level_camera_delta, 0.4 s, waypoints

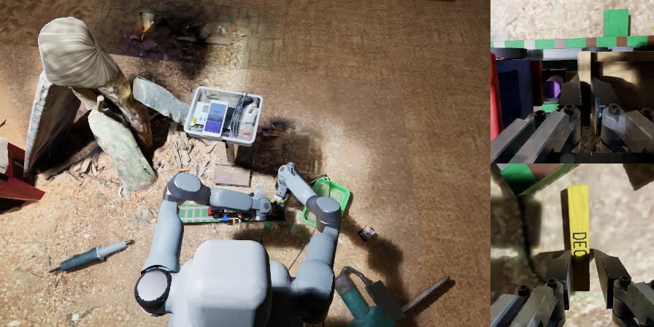R 209 1563 487, 1 100 0, -90 0 44, 23. L 61 1446 378, 0 97 24, 100 0 0, 8. Camera 1568, 0 92 40, 100 0 0

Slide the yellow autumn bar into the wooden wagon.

R501502498500500500477 L500500500500500500492
